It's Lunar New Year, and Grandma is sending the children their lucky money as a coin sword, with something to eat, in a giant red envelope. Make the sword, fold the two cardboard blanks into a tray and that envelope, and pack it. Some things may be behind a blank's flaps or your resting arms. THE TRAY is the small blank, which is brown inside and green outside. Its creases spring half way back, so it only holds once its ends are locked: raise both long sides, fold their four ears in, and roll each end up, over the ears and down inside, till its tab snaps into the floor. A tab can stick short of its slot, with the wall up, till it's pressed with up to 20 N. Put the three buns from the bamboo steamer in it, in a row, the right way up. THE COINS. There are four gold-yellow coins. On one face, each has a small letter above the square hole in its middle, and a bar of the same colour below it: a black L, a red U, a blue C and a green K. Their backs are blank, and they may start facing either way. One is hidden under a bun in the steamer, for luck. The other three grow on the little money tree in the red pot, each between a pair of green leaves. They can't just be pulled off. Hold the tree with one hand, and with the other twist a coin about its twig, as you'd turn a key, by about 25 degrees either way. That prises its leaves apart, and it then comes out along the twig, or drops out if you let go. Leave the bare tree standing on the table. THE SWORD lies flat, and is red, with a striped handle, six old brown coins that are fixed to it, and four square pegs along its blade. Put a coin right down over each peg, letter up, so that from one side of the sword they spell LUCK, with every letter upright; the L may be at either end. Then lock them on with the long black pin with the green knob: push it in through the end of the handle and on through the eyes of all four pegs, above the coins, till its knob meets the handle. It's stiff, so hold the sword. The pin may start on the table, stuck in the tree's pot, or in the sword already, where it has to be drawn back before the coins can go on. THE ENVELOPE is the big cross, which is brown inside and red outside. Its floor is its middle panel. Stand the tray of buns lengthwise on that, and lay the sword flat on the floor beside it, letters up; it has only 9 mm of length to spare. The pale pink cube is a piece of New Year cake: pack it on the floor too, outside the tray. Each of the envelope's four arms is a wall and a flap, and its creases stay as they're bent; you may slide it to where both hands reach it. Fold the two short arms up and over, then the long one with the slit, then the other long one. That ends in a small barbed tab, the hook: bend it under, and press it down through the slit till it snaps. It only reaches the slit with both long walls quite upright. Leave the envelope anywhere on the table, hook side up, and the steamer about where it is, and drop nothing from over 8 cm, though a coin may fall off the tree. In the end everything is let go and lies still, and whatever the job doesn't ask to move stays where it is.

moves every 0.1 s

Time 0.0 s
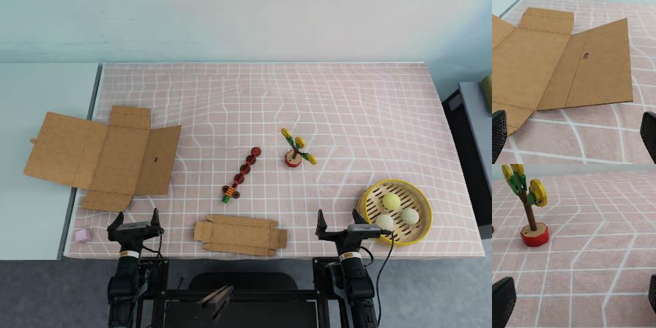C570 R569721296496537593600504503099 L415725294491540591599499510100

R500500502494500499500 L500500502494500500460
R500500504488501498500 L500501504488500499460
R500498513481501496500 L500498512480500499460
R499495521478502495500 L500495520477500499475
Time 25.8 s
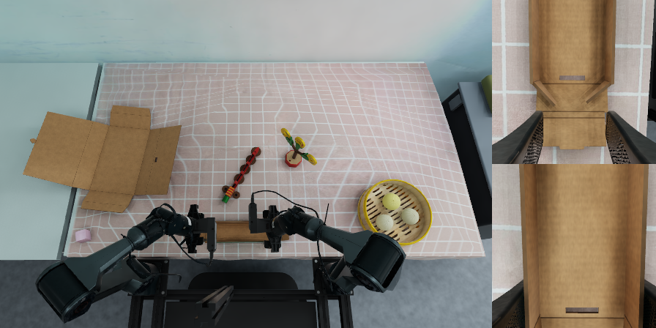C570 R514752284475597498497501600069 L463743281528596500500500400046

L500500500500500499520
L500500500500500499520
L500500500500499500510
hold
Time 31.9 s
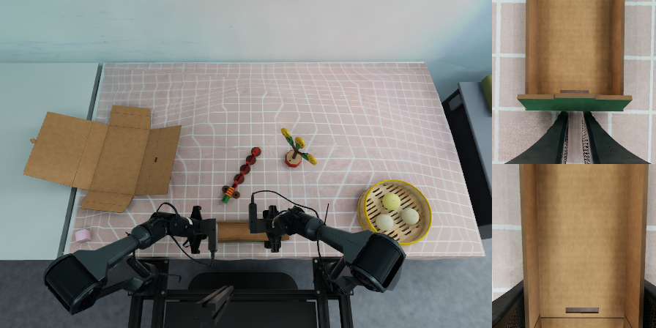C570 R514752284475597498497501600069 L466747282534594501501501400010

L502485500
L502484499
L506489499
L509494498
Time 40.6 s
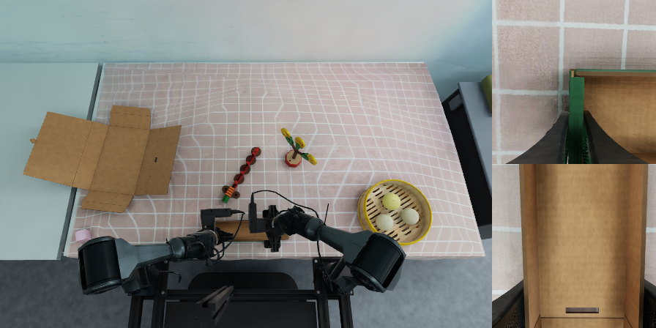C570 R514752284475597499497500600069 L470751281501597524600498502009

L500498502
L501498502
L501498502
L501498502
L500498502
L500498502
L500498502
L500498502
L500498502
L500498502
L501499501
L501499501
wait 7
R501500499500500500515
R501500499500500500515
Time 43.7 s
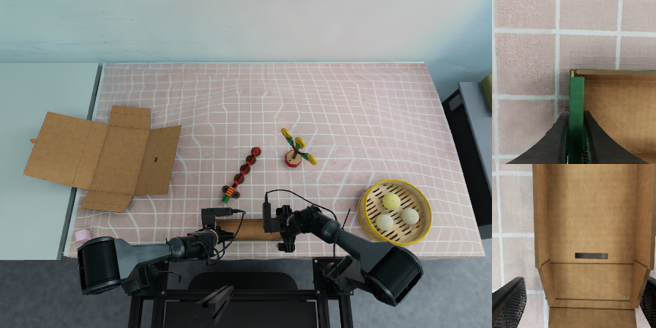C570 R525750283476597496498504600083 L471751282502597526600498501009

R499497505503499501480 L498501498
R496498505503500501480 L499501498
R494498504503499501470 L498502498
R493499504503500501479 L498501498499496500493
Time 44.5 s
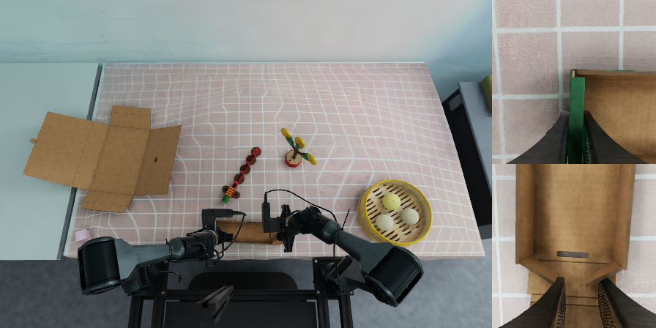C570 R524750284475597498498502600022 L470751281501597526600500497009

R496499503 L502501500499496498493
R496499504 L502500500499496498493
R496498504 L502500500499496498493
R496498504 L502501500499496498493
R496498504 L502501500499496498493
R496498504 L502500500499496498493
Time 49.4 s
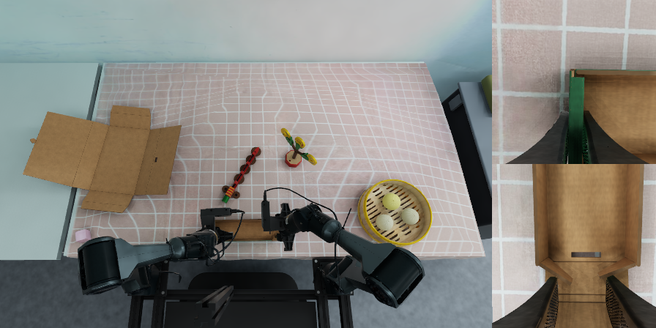C570 R523748284475597497497503600030 L470751281501597525600499502009

R497502503501501500486
R498502503501501500493
R498501503
R498501504
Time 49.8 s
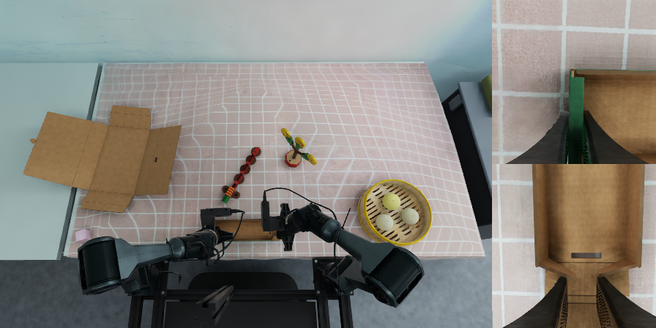C570 R523748284475597496497503600020 L470751281501597525600499502009

R498501504
R498501504
R498501504
R498501504
R504500503502500500526
R510499502501500500526
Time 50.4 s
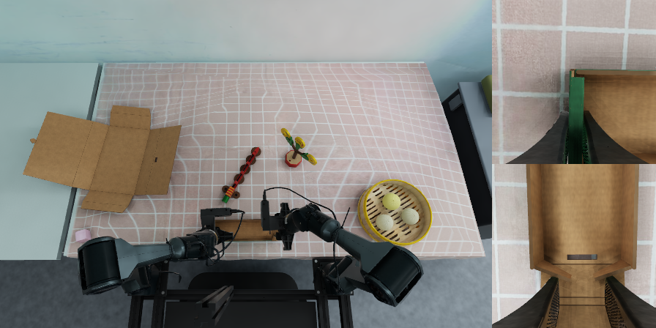C570 R523748285475597497497502600033 L470751281501597525600499502009

R510499501501500500512
R509489498500499502500
R509479496499499503500
R507482494499499502500
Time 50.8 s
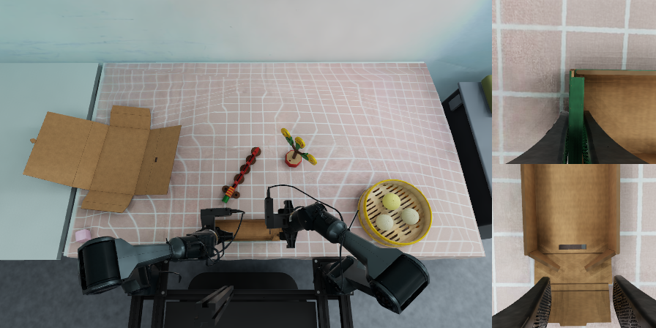C570 R525744286473596499498500600045 L470751281501597525600499502009

R504489494
R502495496
R502497498
R502497499
R502497499
R502498499
R502498499
R502498499
R502498499
R502498499
R502498498
R502498498
R502498498
R502498498
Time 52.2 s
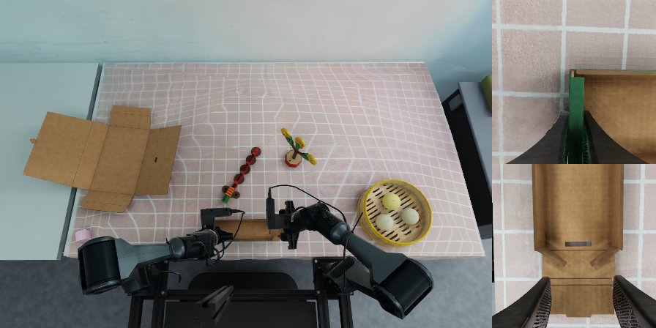C570 R525743286472596499497500600045 L470751281501597525600499502009

R502498498
R502498499
R502499499
hold
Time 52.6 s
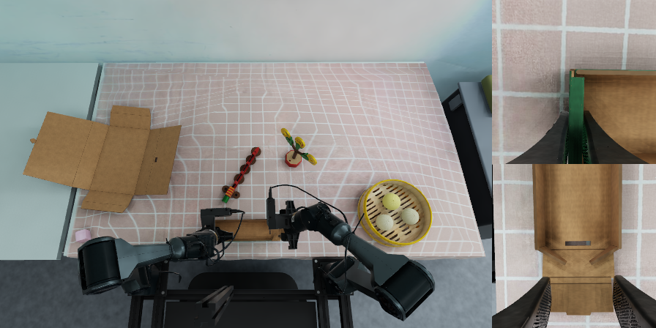C570 R526742286472596499498500600045 L470751281501597525600499502009

hold
hold
R513502499499500502463
R525503499499500504463
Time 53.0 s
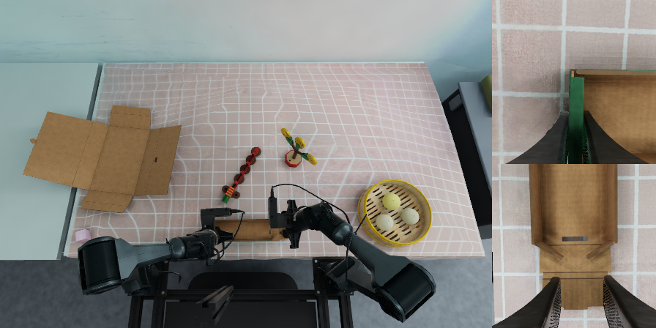C570 R528742287471596500498500600021 L470751281501597525600499502009

R533505497499499505479
R535505494499498506500
R523515494499498504500
R511524494499498503500
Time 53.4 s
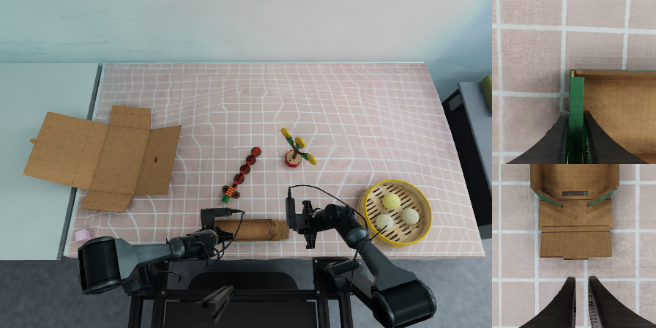C570 R538744286466594499497500600008 L470751281501597525600499502009

R503526496
R501525499
R495517499
R491512498498501502500
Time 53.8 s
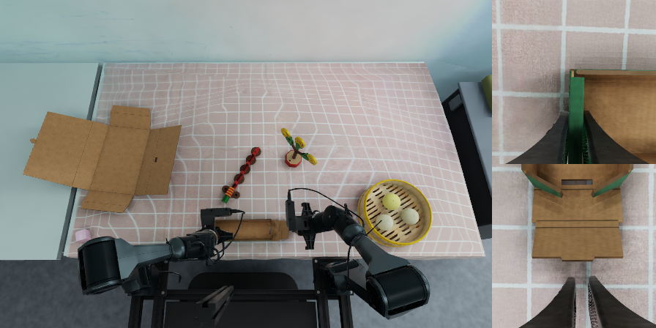C570 R538750286464593500497499600008 L470751281501597525600499502009

R485507496498501503500
R481506495498500503500
R480504494498500502500
R480504495498501502500
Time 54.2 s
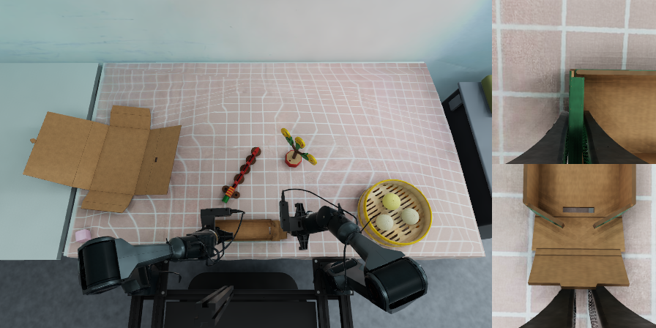C570 R533751286462592500495498600008 L470751281501597525600499502009

R482500496498502502500
R484498498498502501500
R486496500498502498500
R486494500499502496500
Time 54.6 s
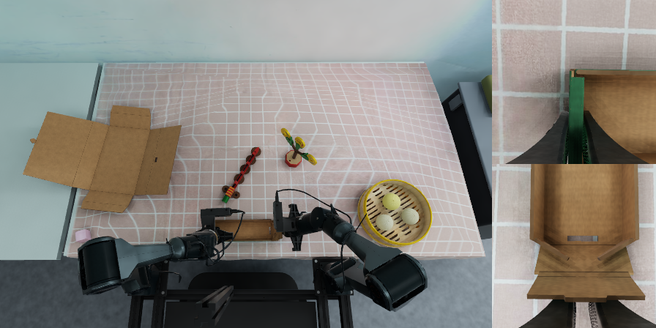C570 R527750285461592498496500600008 L470751281501597525600499502009

R486495500499501494500
R485496500500501494500
R490491501500501496500
R495486501
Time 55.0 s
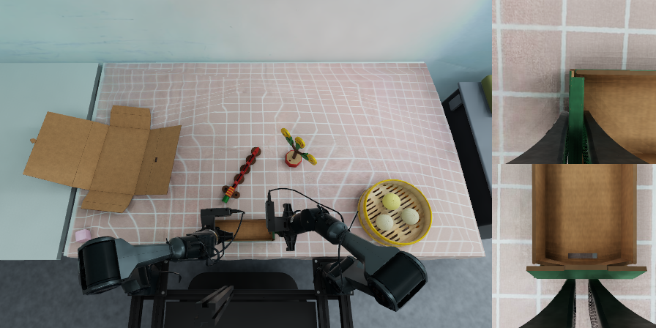C570 R523747285466594498497501600008 L470751281500597525600499502009

R497484500
R497483500
R494488499
R490493499
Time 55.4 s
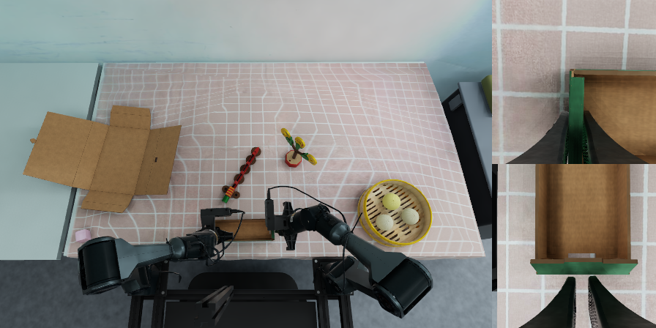C570 R523743285467594498497501600008 L470751281500597525600499502009

R486497499
R483499500
R482502500
R482505501
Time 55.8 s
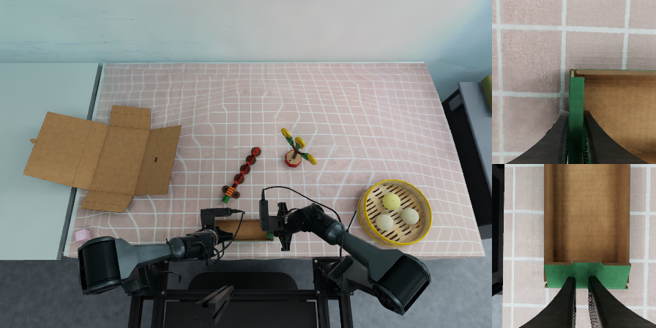C570 R518742284467594497496502600008 L470751281500597525600499502009

R484510501
R486514501
R490518502
R493520501
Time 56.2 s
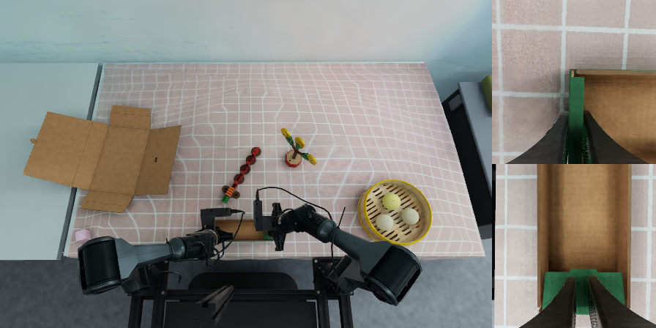C570 R514746285466594498496501600008 L470751281500597525600499502009

R497518500
R500516497
R501495496
R502475496
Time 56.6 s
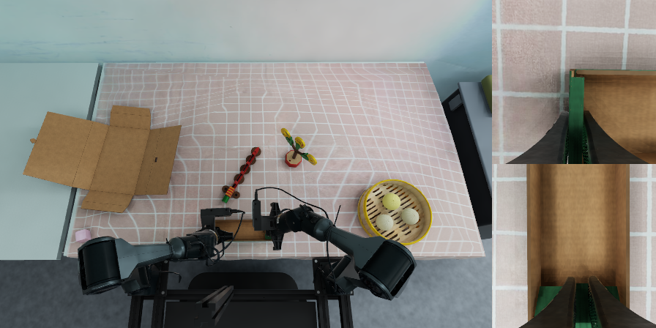C570 R513747285466594499497500600008 L470751281500597525600499502009

R503472497495511499500
R503478497492520499500
R504486497487534499500
R505488500485542499500
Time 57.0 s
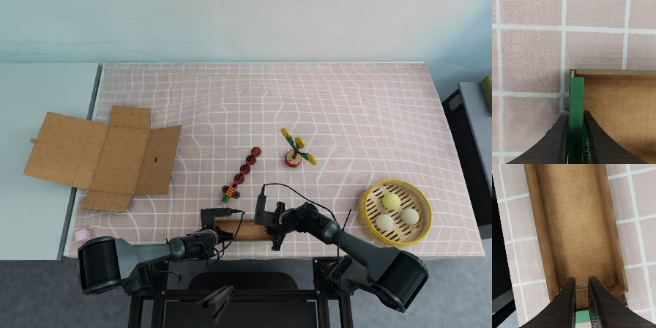C570 R515740284467594498521510597008 L470751281500597525600499502009

R507491500483548499500
R509494501483549499500
R510497501483550499500
R512500501482550499500
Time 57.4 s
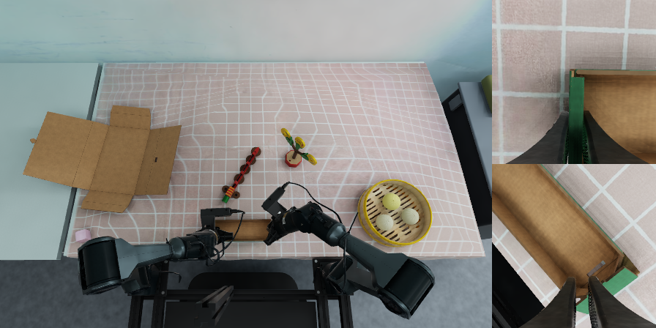C570 R518737285467594499564524573008 L470751281500597525600499502009

R514502500482550498531
R516504498481550498531
R516504497484544498517
R515505498486537498500
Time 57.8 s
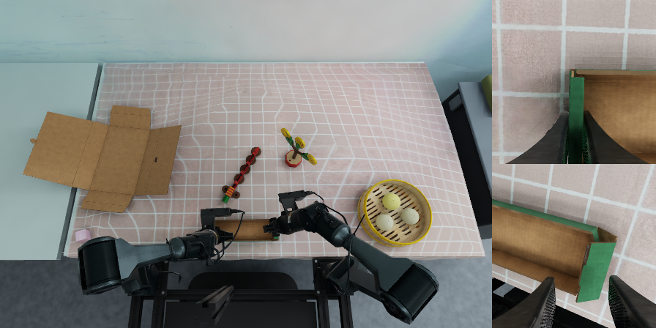C570 R522737285467594499592532523039 L470751281500597525600499502009

R509513498490522505511
R503522497494511511511
R496525498498503514509
R493525500500501513500
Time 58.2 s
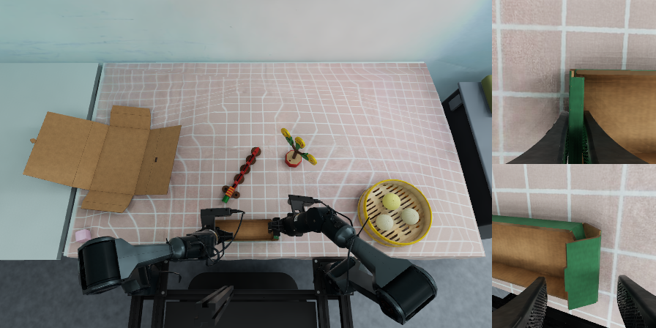C570 R524742284459591498591541503051 L470751281500597525600499502009

R487515501500500512500
R482505500500501512500
R480498499499501512500
R481496498499501511500
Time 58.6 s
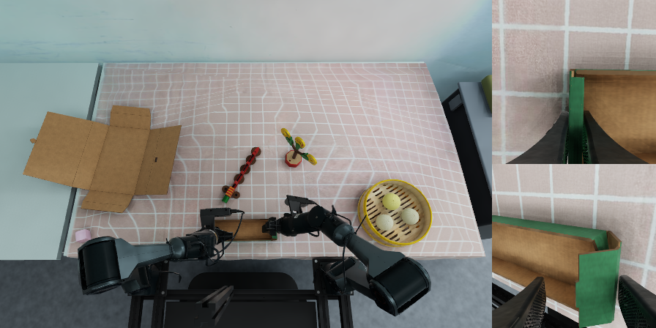C570 R518744285444583499583556503053 L470751281500597525600500503009

R487499498498500507500
R493501498498500503500 L503500500
R497503497 L502500500
R498503496 L502500500
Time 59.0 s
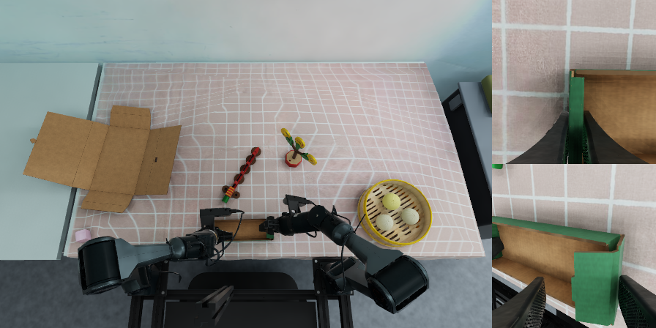C570 R516743286441581500581559503053 L469751281499597525600500503009

R499503497 L502500500
R499503497 L502500500
R499503496 L502500500
R498503496 L502500500
R499503497
R499503497
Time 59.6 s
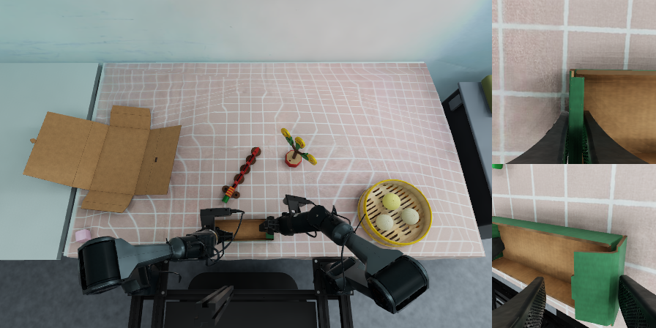C570 R516743286441581500581559503053 L470751281500597525600499502009

R499503497
R498503496
R498503496
R499503497
R499503497
R499503497
R499503497
R499503496
R499502497
R499502497
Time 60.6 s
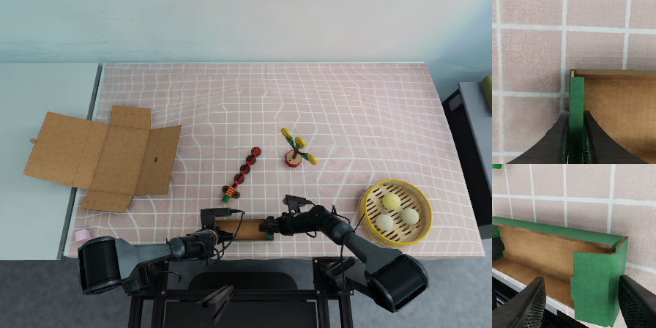C570 R516743285441581499581559502053 L470751281501597525600499502009

R499502497
R499502497
R499502497
R499502497
R500501498
R500501498
R503502498499500502500
